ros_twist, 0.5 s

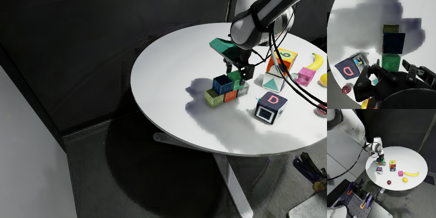R 670 36 87, 0 0 -100, 100 -2 0, 83. Camera 149 559 649, 65 -25 -72, -43 -90 -7

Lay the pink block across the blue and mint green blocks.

twist: {linear: {x: -0.029, y: -0.115, z: 0.154}, angular: {x: 0.00, y: 0.01, z: 0.16}}
gripper: {position: 0.082}
